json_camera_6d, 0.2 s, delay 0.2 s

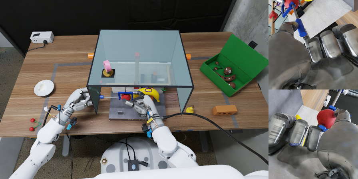R -35 40 786, -93 -11 34, -35 44 -83, 43, tips -65 -139 231, -64 -194 231, -28 -145 132, -7 -147 129, 13 -153 122. L -162 31 786, 100 5 6, 0 -80 59, 10, tips -62 157 214, -64 177 216, -33 152 123, -12 153 120, 8 160 113. Camera 868, 0 -51 -86
{"right": {"position": [-0.035, 0.040, 0.786], "rotation": [0.053, 0.892, 0.449, -0.351, 0.437, -0.828], "gripper": 0.043, "thumb": [-0.065, -0.139, 0.231], "index": [-0.064, -0.194, 0.231], "middle": [-0.028, -0.145, 0.132], "ring": [-0.007, -0.147, 0.129], "little": [0.013, -0.153, 0.122]}, "left": {"position": [-0.162, 0.031, 0.786], "rotation": [-0.079, 0.592, 0.802, -0.002, -0.805, 0.594], "gripper": 0.010, "thumb": [-0.062, 0.157, 0.214], "index": [-0.064, 0.177, 0.216], "middle": [-0.033, 0.152, 0.123], "ring": [-0.012, 0.153, 0.120], "little": [0.008, 0.160, 0.113]}}

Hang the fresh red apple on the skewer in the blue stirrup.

{"right": {"position": [-0.033, 0.039, 0.785], "rotation": [0.043, 0.892, 0.450, -0.357, 0.434, -0.827], "gripper": 0.000, "thumb": [-0.065, -0.139, 0.231], "index": [-0.064, -0.194, 0.231], "middle": [-0.028, -0.145, 0.132], "ring": [-0.007, -0.147, 0.129], "little": [0.013, -0.153, 0.122]}, "left": {"position": [-0.162, 0.030, 0.785], "rotation": [-0.086, 0.592, 0.801, -0.012, -0.805, 0.594], "gripper": 0.000, "thumb": [-0.062, 0.157, 0.215], "index": [-0.064, 0.178, 0.217], "middle": [-0.033, 0.152, 0.123], "ring": [-0.012, 0.153, 0.120], "little": [0.008, 0.160, 0.113]}}
